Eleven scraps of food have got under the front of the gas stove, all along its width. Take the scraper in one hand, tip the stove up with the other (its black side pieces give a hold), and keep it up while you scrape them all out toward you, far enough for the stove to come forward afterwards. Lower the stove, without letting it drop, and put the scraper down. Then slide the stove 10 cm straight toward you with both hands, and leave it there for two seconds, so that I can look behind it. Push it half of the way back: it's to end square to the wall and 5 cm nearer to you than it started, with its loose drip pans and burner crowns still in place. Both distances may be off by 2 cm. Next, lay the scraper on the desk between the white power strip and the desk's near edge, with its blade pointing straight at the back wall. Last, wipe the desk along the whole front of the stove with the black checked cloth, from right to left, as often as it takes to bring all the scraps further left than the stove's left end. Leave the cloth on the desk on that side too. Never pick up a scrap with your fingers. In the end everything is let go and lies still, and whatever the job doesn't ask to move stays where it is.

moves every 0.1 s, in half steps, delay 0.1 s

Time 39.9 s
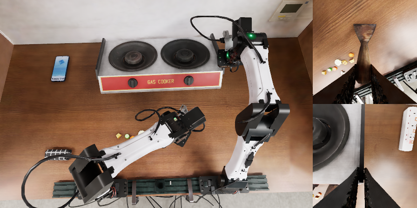C570 R576684364499595532600500503008 L520696286507599514585502447030

L450474409475494510490
L457486442487494509490
L477480466506498499490
L488468477523504490490
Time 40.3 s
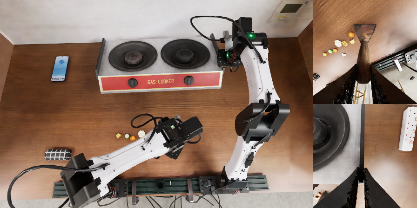C570 R576684364499595532600500503008 L512692274498600503585503447030

L513468485534514481490
L534476499541522474490
L550502507536524475490
L555522509534528479490
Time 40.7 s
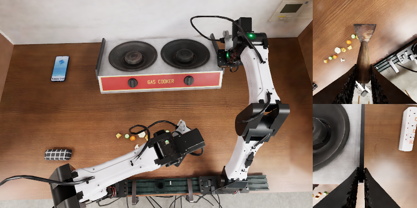C570 R576684364499595532600500503008 L518687273514597520580501440030

L552534505528528482490
L544538498522530484490
L525530490515522489490
L512522483509516493490
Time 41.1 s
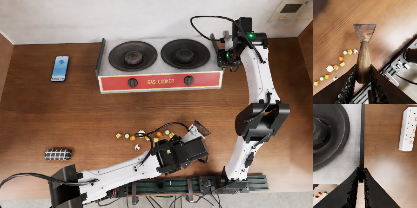C570 R576684364499595532600500503008 L530690275530590531572500431030

L499512484504510496490
L493506487502506498490
L491504491
L491502491
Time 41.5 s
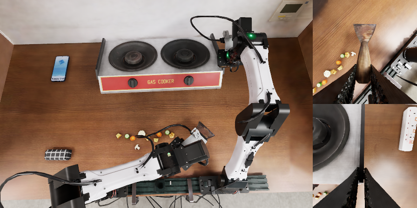C570 R576684364499595532600500503008 L532693274534588532568500426030

L491502491
L491502491
L493500493
L496498496
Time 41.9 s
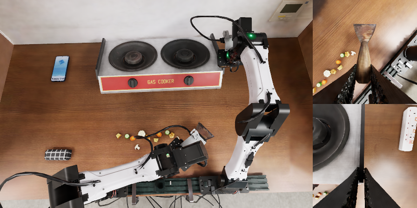C570 R576684364499595532600500503008 L531694273534588532567500426030

hold
hold
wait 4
R499508490502500500493 L501514506500502502490
R500514478506498501493 L501530510500504502490
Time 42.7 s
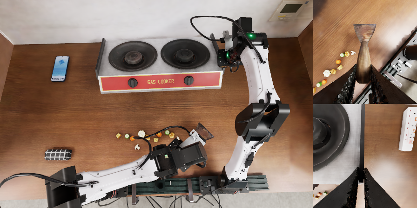C570 R576684364499595532600500504008 L531693273536588532567500425030

R499526468510500501493 L511546513504510498490
R498534456510502503493 L519560514504516496490
R498538454510502505493 L525570516507520495490
R498542456510502505493 L528580519507522493490
